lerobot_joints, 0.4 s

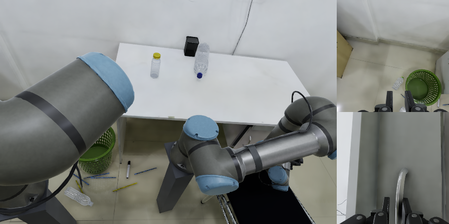R joints -182 -163 -100 -54 216 -47, 61 -943 656, 79 -48 38, 39 -9 -92, 18. L joints -46 -53 -110 -86 72 42, 366 359 1141, 48 1 -88, -1 -100 -1, 19. Camera -332 0 1478, 58 -29 -76, -28 -95 15
{"right_j1.pos": -182.2, "right_j2.pos": -162.9, "right_j3.pos": -100.3, "right_j4.pos": -54.0, "right_j5.pos": 216.0, "right_j6.pos": -46.7, "right_grip.pos": 21, "left_j1.pos": -45.7, "left_j2.pos": -52.8, "left_j3.pos": -110.3, "left_j4.pos": -86.1, "left_j5.pos": 72.5, "left_j6.pos": 41.5, "left_grip.pos": 21}

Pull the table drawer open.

{"right_j1.pos": -184.6, "right_j2.pos": -163.3, "right_j3.pos": -100.3, "right_j4.pos": -51.0, "right_j5.pos": 214.4, "right_j6.pos": -43.7, "right_grip.pos": 20, "left_j1.pos": -45.7, "left_j2.pos": -52.8, "left_j3.pos": -110.3, "left_j4.pos": -86.1, "left_j5.pos": 72.5, "left_j6.pos": 41.5, "left_grip.pos": 20}
